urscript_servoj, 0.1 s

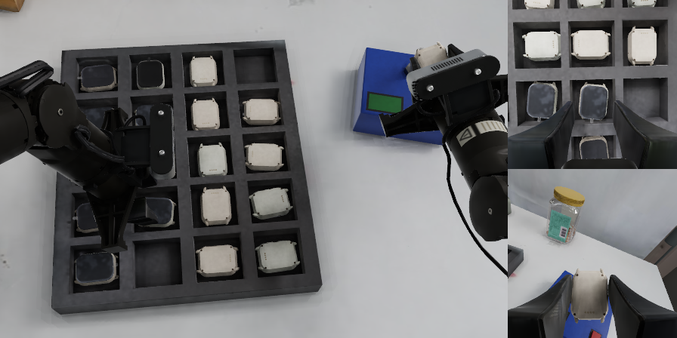R joints -4 85 -26 11 -34 -28, 381 -240 171, 94 9 -34, 21 -92 32, 37. L joints -20 96 -51 -25 44 76, 246 96 74, 1 -34 -94, -100 -7 2, 42. Camera -10 0 724, 41 -5 -91, -1 -100 5
servoj([-0.0779, 1.4798, -0.4539, 0.1909, -0.6000, -0.4856]) # right
rq_move(160) # right
servoj([-0.3470, 1.6804, -0.8974, -0.4433, 0.7651, 1.3272]) # left
rq_move(148) # left

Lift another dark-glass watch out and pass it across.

servoj([-0.0928, 1.5139, -0.4573, 0.1518, -0.6518, -0.4777]) # right
rq_move(188) # right
servoj([-0.3491, 1.7005, -0.8659, -0.4416, 0.7082, 1.3470]) # left
rq_move(150) # left
